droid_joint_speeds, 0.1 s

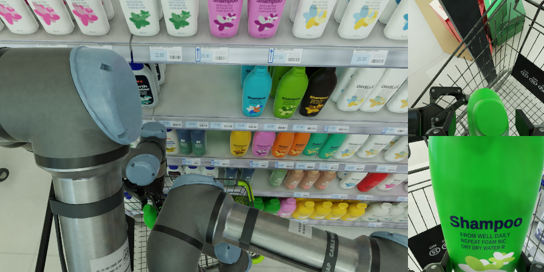R joints -17 -185 -105 76 86 4, 317 189 -306, 32 77 -55, 92 -40 -2, 69. L joints -88 -132 -124 -44 96 -146, 329 210 -181, -51 10 -86, 51 83 -21, 68. Camera 72 1 749, 52 5 -85, 5 -100 -2

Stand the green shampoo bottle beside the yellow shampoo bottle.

[0.00, 0.00, -0.01, 0.01, 0.00, 0.00, 0.66, -0.01, 0.05, 0.03, -0.07, -0.01, -0.01, 0.22]
